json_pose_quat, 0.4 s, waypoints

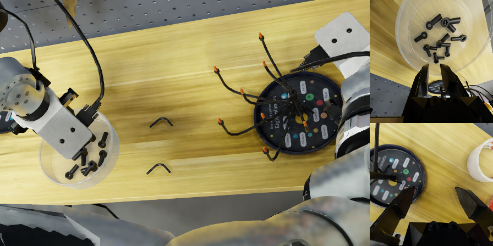R 333 -163 17, 43 23 -87, 59 -80 7, 82. L 265 262 36, 9 13 -99, -81 59 0, 22. Camera -15 -215 697, 37 37 -85, 15 -93 -33
{"right": {"position": [0.333, -0.163, 0.017], "rotation": [0.044, -0.917, -0.311, -0.247], "gripper": 0.082}, "left": {"position": [0.265, 0.262, 0.036], "rotation": [0.072, -0.452, 0.888, 0.037], "gripper": 0.022}}

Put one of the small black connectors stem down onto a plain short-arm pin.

{"right": {"position": [0.329, -0.164, 0.014], "rotation": [0.043, -0.920, -0.307, -0.240]}, "left": {"position": [0.261, 0.265, 0.023], "rotation": [0.072, -0.455, 0.887, 0.043]}}
